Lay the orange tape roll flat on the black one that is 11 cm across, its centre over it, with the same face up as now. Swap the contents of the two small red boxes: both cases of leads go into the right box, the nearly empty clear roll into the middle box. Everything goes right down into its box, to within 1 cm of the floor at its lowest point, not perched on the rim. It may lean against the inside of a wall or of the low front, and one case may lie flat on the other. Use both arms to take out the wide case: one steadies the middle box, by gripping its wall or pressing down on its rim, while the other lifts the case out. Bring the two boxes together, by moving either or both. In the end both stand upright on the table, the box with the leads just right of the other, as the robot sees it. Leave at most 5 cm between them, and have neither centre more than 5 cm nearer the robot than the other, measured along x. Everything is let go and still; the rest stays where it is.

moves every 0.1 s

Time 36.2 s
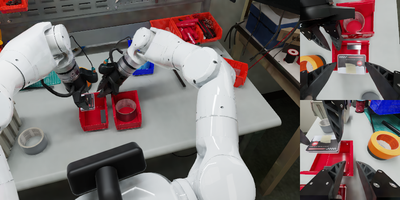C547 R446688434433573488482500598026e536611379 L440681417516598516517513402071e415594330

R523481497501501496500
R529486489501500493500
R537493475502499489500
R546500465503500484500
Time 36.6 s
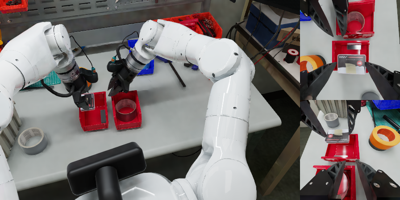C547 R460684428443581490483500599026e545601374 L440681417516598516517513402071e415594330

R549502459503500482500
R548502459503499483500e535477475
R539502467502499486500e529487480
R526500474501499491500
